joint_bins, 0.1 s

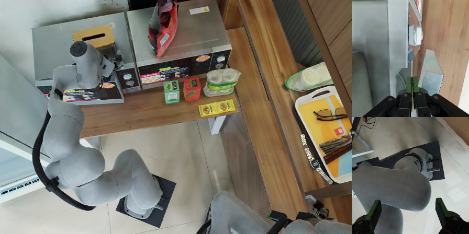R joints -20 -78 -27 -139 -8 55 -12, 18 -332 447, 3 35 -94, -24 -91 -35, 86. L joints -39 -33 74 -128 28 125 76, 419 559 292, 24 -3 -97, -78 -60 -17, 0. Camera -111 11 1589, 32 12 -94, 35 -94 0

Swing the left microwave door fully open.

128 128 128 128 128 128 128 255 143 124 117 119 130 128 119 0
